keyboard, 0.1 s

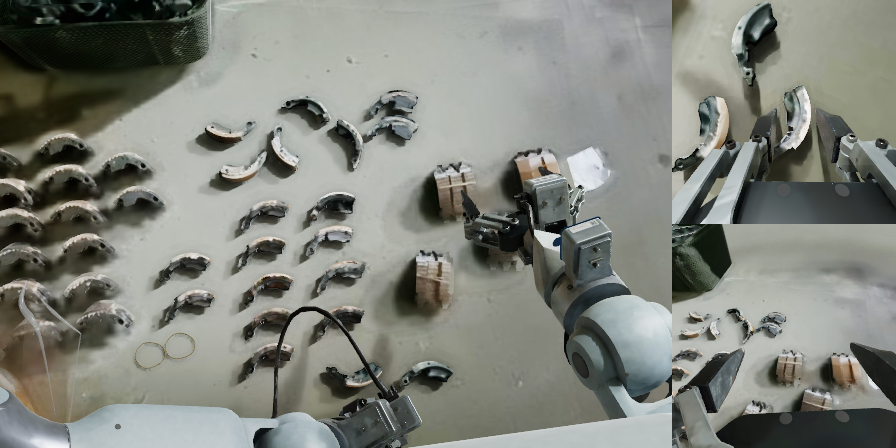R 202 975 327, -24 59 77, 96 1 29, 101. L 83 1179 43, 42 89 17, 47 -5 -88, 37. Camera 1194, 0 96 27, 100 0 0

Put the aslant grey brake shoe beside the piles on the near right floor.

L> r2 z2
